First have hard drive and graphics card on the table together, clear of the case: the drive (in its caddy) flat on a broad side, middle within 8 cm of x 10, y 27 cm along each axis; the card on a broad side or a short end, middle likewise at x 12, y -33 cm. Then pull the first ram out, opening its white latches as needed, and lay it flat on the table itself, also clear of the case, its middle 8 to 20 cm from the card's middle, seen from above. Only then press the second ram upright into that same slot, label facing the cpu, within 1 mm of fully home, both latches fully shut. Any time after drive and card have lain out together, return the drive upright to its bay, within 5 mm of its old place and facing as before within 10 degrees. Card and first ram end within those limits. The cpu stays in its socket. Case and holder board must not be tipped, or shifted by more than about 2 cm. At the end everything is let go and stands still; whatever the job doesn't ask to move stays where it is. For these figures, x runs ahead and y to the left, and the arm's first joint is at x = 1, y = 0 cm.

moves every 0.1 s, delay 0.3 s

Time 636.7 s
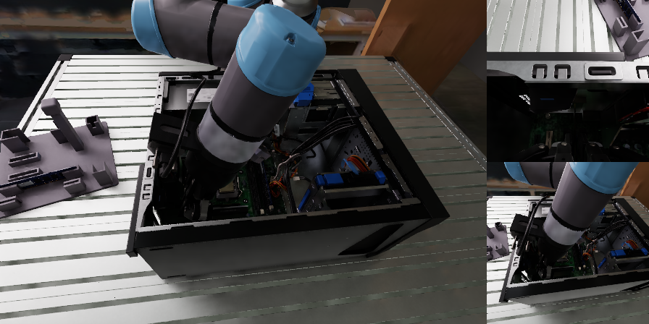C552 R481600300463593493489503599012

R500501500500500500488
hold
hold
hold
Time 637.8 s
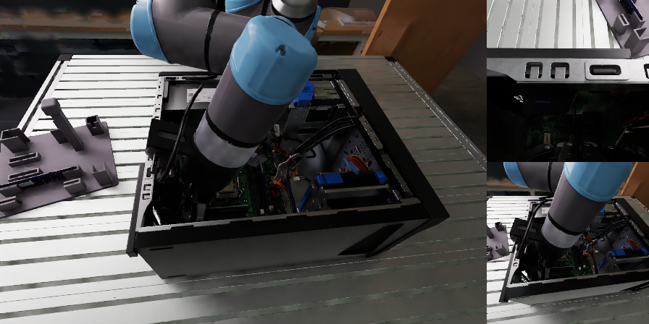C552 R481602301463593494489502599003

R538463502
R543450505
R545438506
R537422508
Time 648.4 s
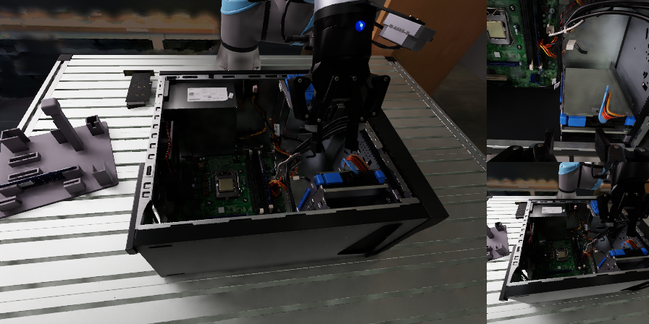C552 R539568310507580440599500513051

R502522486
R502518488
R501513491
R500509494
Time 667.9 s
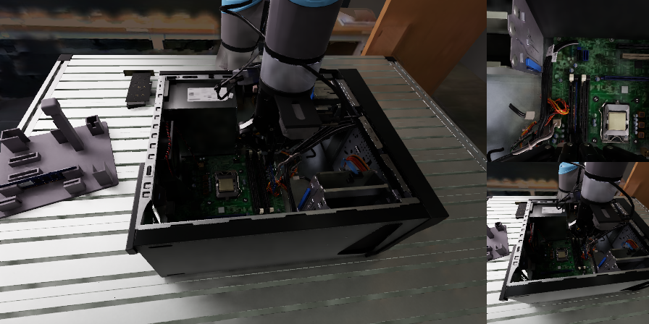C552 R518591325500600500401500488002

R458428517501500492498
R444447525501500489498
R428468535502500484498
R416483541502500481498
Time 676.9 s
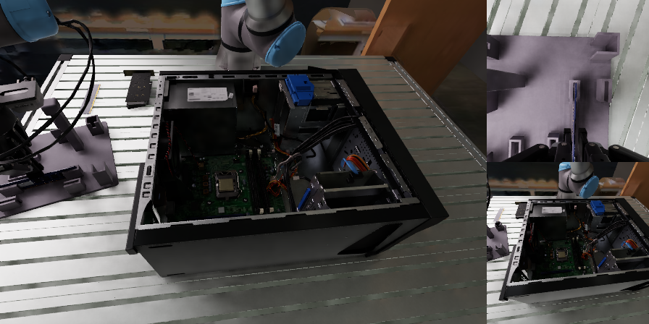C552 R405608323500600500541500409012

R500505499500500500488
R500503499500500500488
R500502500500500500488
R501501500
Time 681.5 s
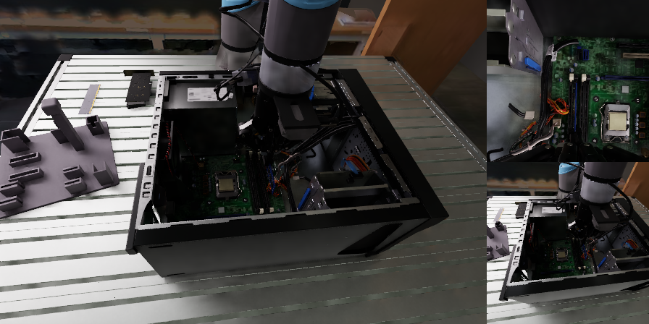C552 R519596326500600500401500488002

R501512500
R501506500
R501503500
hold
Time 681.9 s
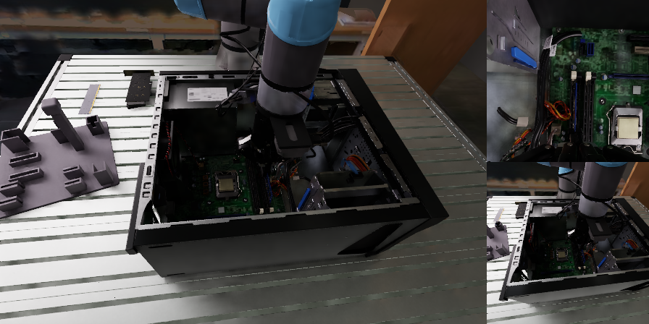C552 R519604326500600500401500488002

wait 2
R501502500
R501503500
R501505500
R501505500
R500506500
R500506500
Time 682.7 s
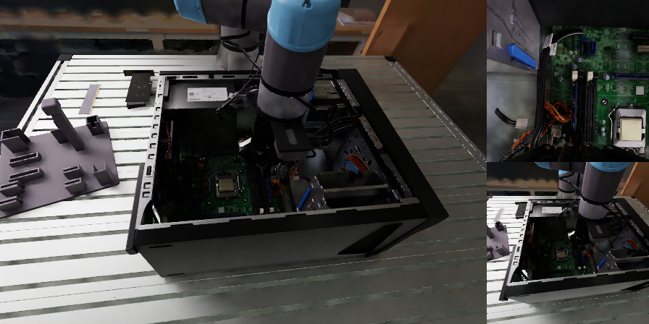C552 R519605326500600500401500488002

R500505500
R500505500
R500504500
R500505500
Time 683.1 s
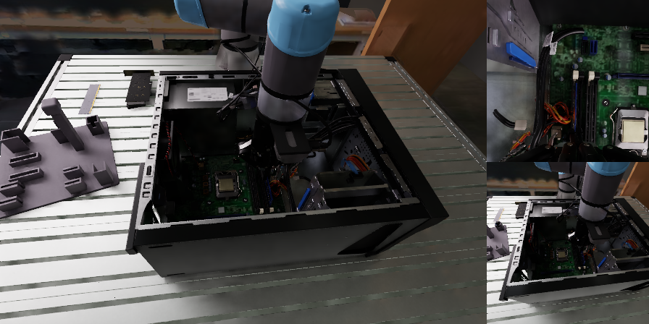C552 R519606326500600500401500488002

R500505500
R500505500
R500504500
R501504500
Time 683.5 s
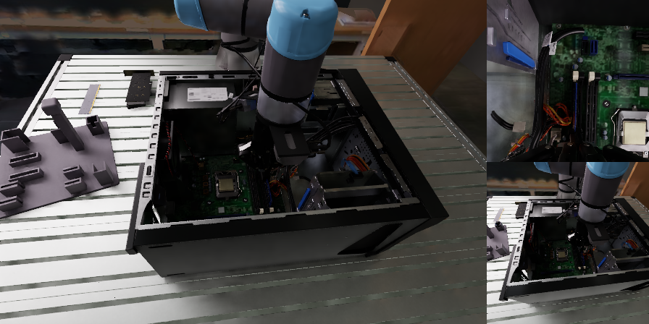C552 R519607326500600500401500488002

R501504500
R501504500
R501503500
R501503500
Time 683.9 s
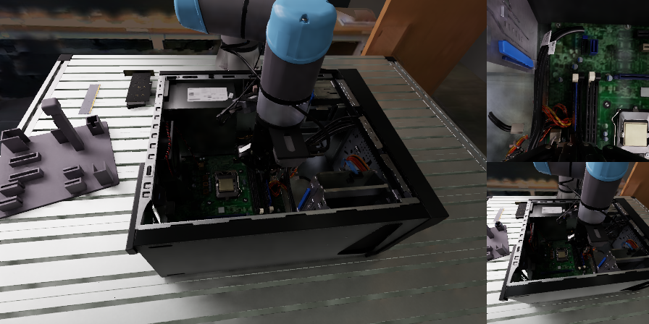C552 R519608325500600500401500488001

R500500500
hold
R500499501
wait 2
R500499501500500500514
R500499500500500500511
R500499500500500500511
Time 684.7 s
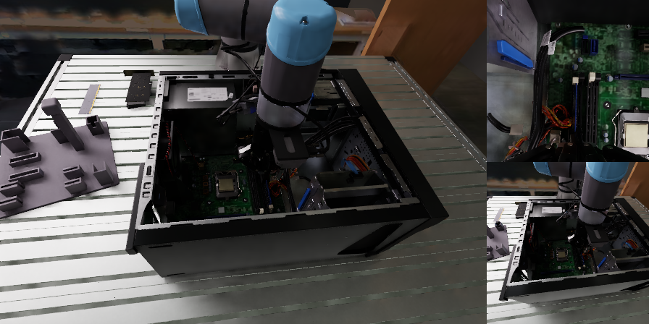C552 R519609325500600500401500488001

R500499500500500500511
R500492500
R500486500
R500468500
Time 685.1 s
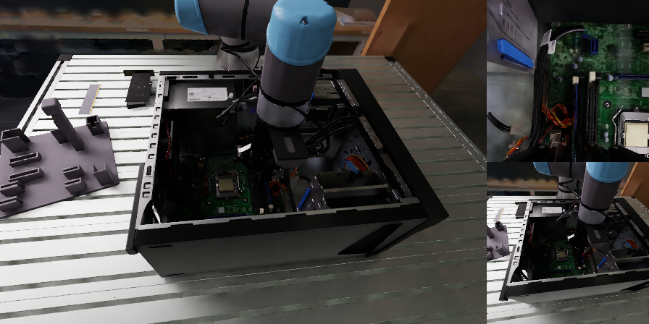C552 R519609325500600500401500488012

R500452499500501500500
R500434499500509500500
R499420499500517500500
R499407500499526500500
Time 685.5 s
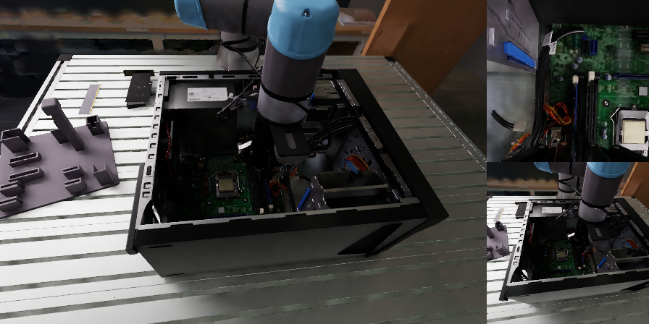C552 R519606326500600501401500488012

R499398500499533500500
R503397505498537501500
R508399508498540502500
R521415520496539506539
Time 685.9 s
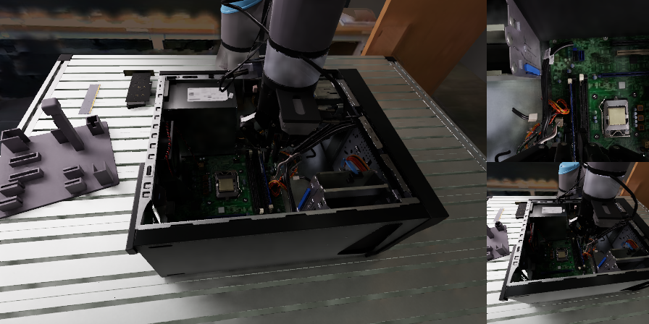C552 R520588325500600501400500499012

R536430530494537510539
R553452543491535515539
R566470553489533519539
R575483560487531521526
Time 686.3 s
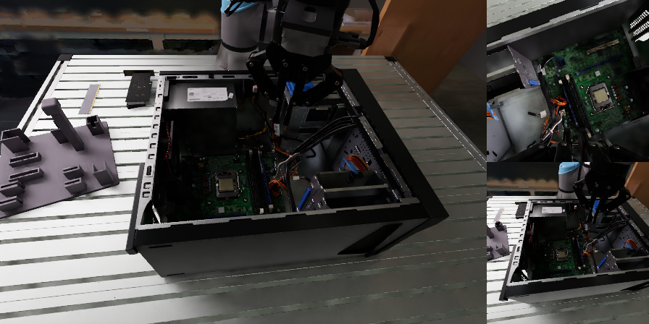C552 R522565327498600499405498530012

R581491566487530523510
R583495568486529524500
R585497569486529524500
R585498569486529525500
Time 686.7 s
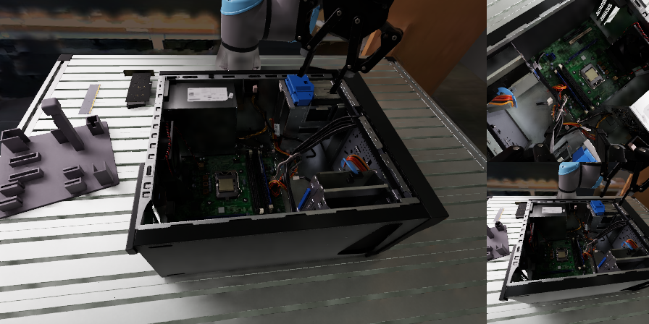C552 R536556338482598495418488556051

R586498569486529525500
R585503570486529525500
R584507572486529524500
R581518573486529523500
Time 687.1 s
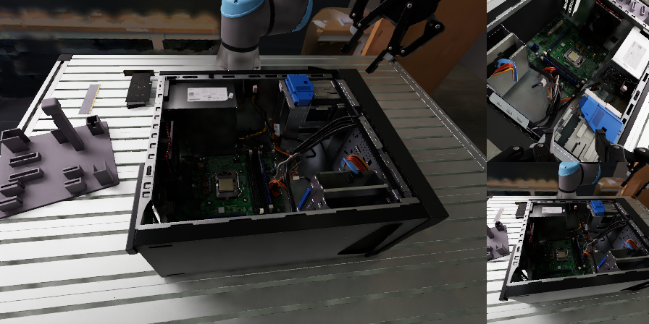C552 R557556355461592492438480576051

R578526574486530522500
R572539573486530521500
R567549573487530519500
R561559571487530517500
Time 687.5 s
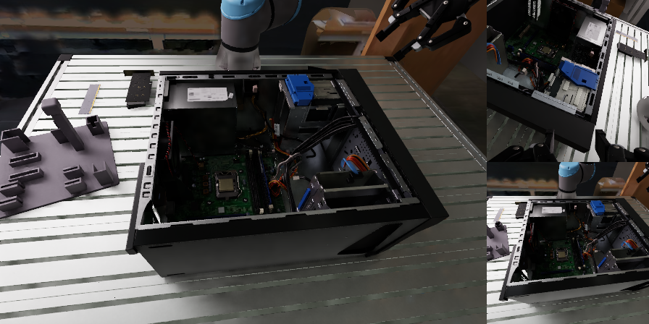C552 R577558371442581495463479590051

R557566570488529516500
R553571568488529515500
R550575567488528514500
R535575560490524512500
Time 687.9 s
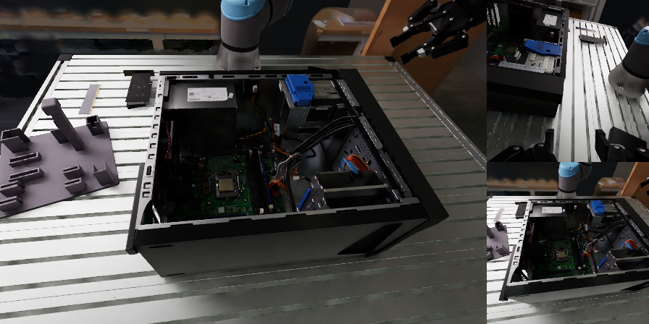C552 R594568388430571503490485598051

R521575554491521510500
R500570541494515507500
R483566531496510504500
R476554521498505503500
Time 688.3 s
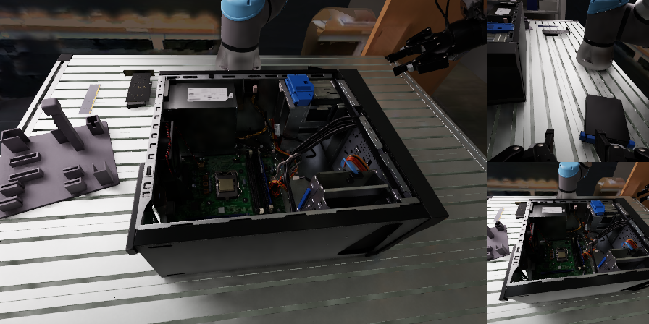C552 R606586404424563514513495599051

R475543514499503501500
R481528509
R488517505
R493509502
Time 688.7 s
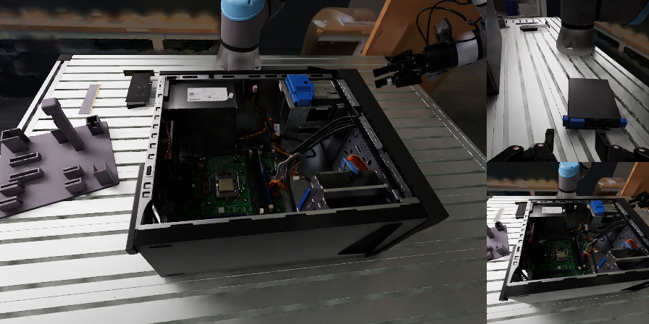C552 R604601412423560519523500597051

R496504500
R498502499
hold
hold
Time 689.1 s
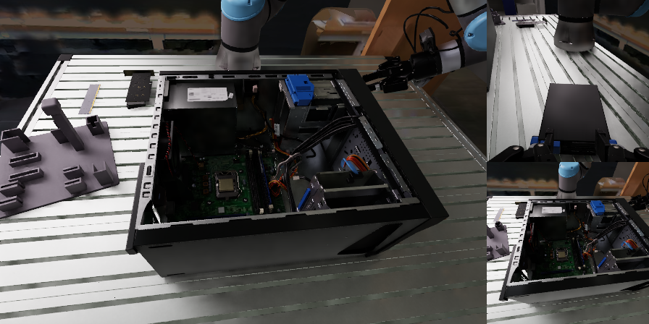C552 R600607414422560519524500597051

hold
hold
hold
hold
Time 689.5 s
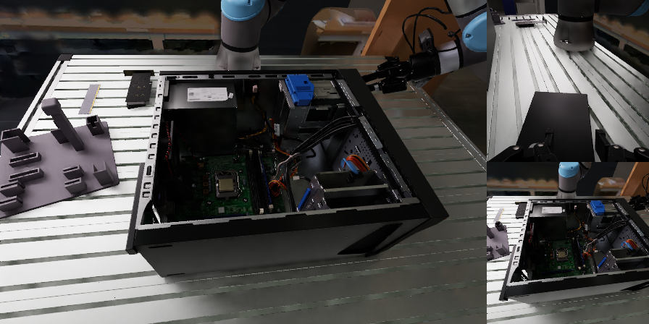C552 R600607414422560519524500597051

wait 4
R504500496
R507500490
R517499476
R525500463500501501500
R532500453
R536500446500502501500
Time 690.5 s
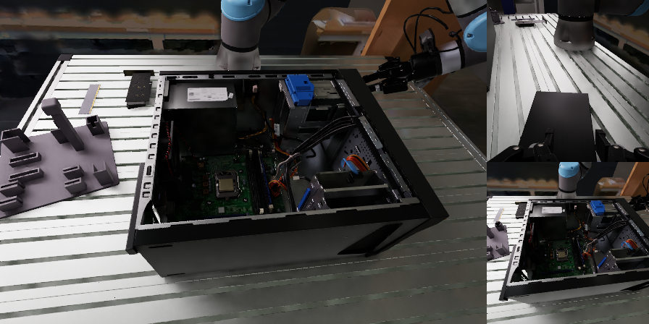C552 R601607413423561520524500597051

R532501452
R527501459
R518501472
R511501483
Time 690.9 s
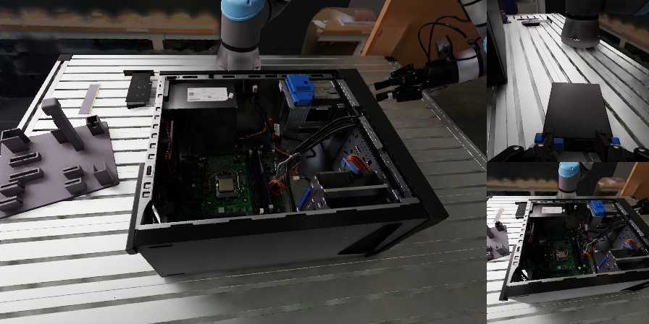C552 R608607403423560520525500597051

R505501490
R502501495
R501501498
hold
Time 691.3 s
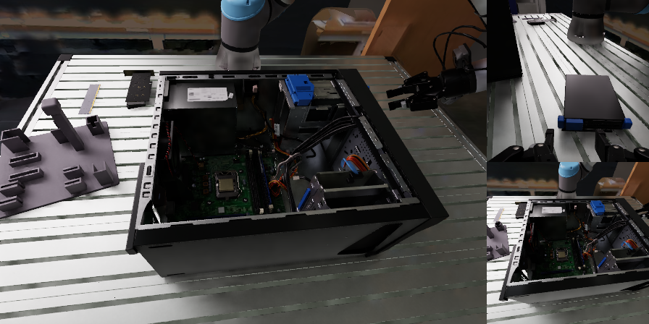C552 R613607395423560521526500597051

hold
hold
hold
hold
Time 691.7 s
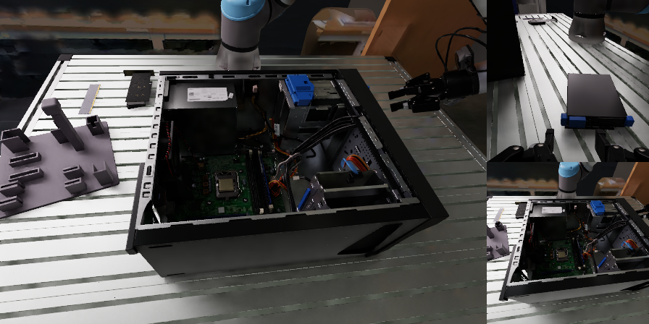C552 R613607394423560521526500596051

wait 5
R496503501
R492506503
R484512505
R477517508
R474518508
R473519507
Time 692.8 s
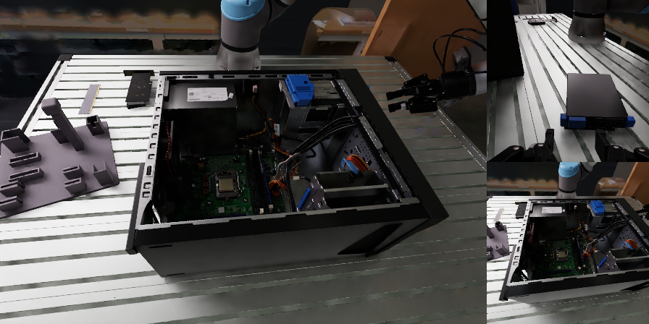C552 R612608395423560521526500597051

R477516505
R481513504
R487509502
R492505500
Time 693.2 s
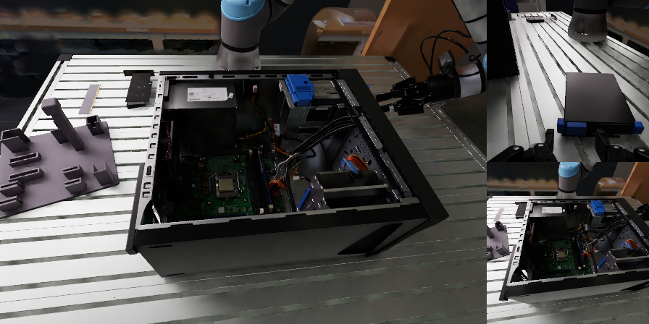C552 R607612397422560521526500597051

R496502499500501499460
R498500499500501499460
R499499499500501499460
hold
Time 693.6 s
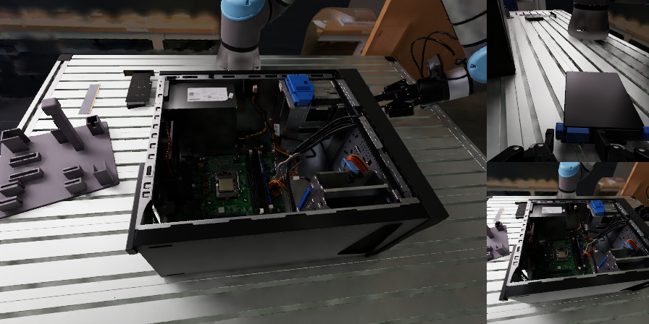C552 R603615398423560521526500597051

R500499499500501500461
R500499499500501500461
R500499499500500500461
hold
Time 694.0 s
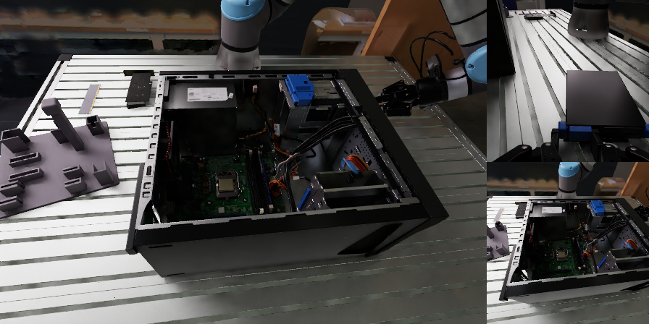C552 R603615398423560521526500596039

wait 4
R500495499499500496490
R501490499498500492490
R501477499495501481490
R502465499493501471490
R502452499490501459490
R503442499487501449490
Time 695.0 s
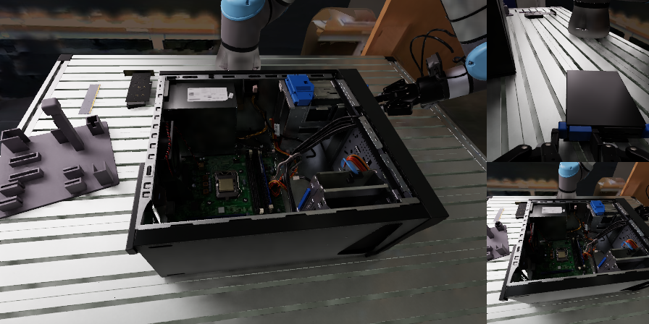C552 R603614398425562520526500597039

R503433499486501448490
R504426499485502450490
R503414500485505458490
R503404500486507466490
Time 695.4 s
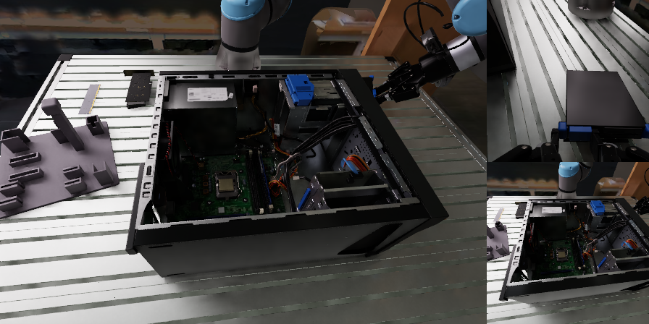C552 R603604397447583516527499596039

R502396500487509472490
R502390500488511475490
R500387498488512477490
R498384495488513477490
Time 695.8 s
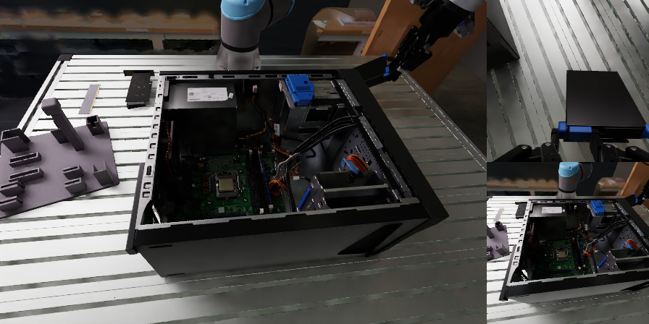C552 R604584397481598505530501595039

R489391482487516478490
R481398471487519478490
R467418451486522480490
R456435436486525482490
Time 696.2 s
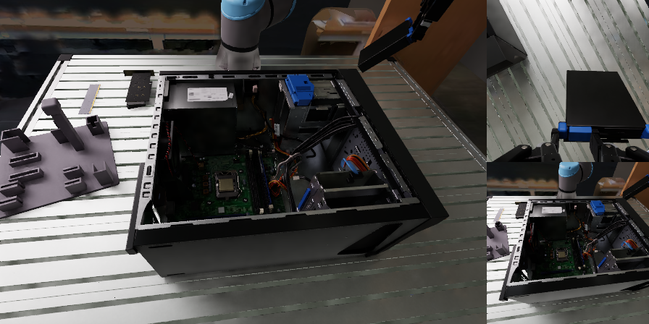C552 R604557396501600496539504592039

R446458422487527485490
R440475413488528488490
R435488408489528490490
R433495406489528491490
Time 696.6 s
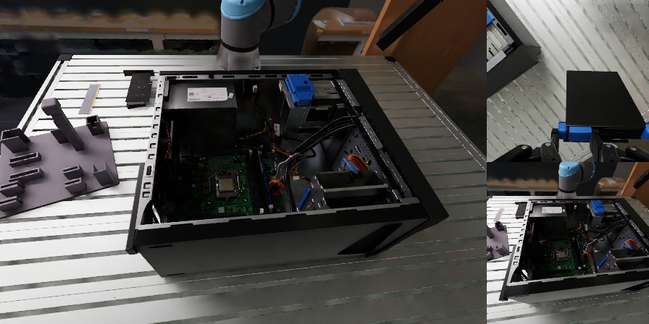C552 R598536386516597483555506583039

R432499404490528491490
R431501404490528491490
R431501403490528491490
R431502403490527491490
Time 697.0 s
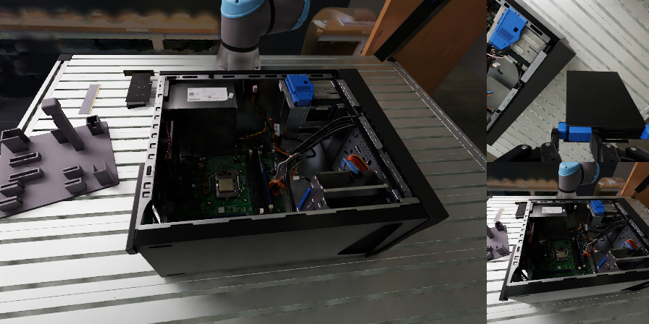C552 R583532365519593469574507567039

R431502403490528491490
R431502403490528491490
R432502405490527492490
R433502407490527492490
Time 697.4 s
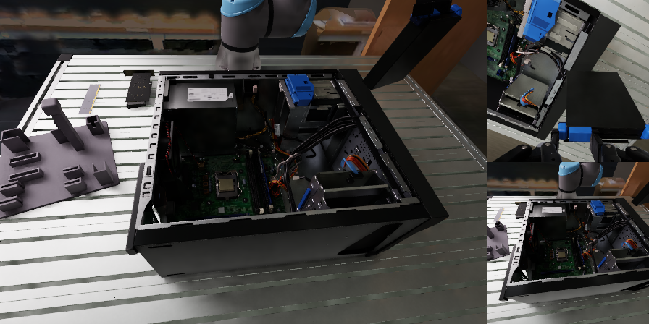C552 R566532342517589458587506548039

R441506419492523493490
R450508430493520494490
R464518450495514495490
R476526466496509497490
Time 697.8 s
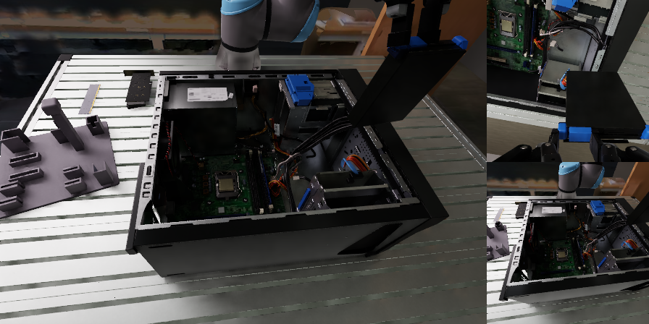C552 R550533319512584447596503527039

R486529479497505498490
R492531489499503499490
R496524494
R498516497
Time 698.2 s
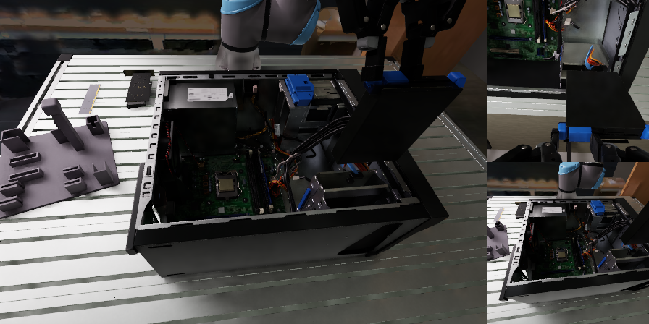C552 R540536306508581442599500514039

R499509498
R499505499
R500503499
R500502499
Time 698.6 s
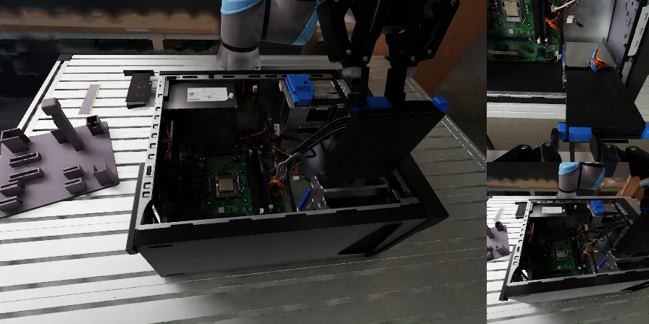C552 R539542304507581441599500512039

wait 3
R500502499
R500502499
R501503498
R501503498
R501503499
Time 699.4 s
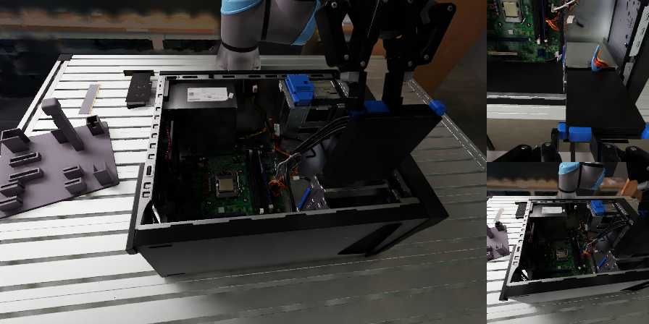C552 R539543304507581441599500512039

R501503499
R501503500
R501504500
R501504500
